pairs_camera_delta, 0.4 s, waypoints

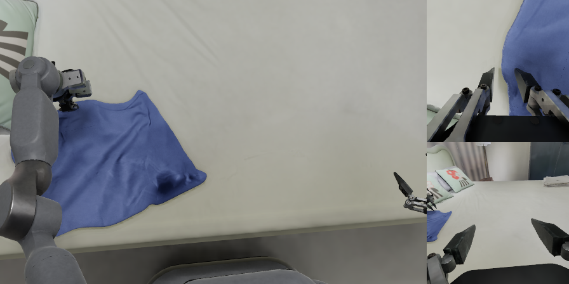R 453 52 1093, -47 -75 46, 87 -47 13, 88. L -404 -120 1407, 2 9 100, 20 97 -10, 32. Camera 1357, 0 -26 -97

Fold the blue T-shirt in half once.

L: position x=+1 y=+1 z=+12 rotation rx=-0.1 ry=+0.0 rz=+0.0 grip=-1
